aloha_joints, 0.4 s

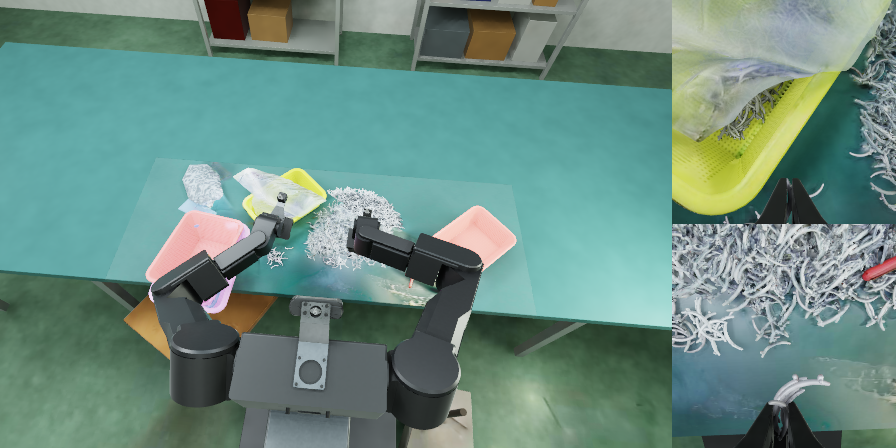R joints -62 23 84 -93 -78 -73 73, 447 -102 112, 4 0 -100, -7 -100 0, 7. L joints 41 -32 -57 93 46 36 -63, 521 167 114, 52 -10 -85, -20 -98 -1, 2. Camera -134 -37 1229, 52 2 -85, 8 -100 2
[0.709, -0.551, -0.988, 1.628, 0.804, 0.632, -1.101, 0.02, -1.085, 0.393, 1.473, -1.622, -1.368, -1.273, 1.272, 0.07]

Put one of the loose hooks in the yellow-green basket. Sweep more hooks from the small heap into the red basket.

[0.883, -0.526, -0.984, 1.254, 0.937, 0.147, -1.059, 0.00, -1.088, 0.534, 1.442, -1.646, -1.364, -1.164, 1.238, 0.00]
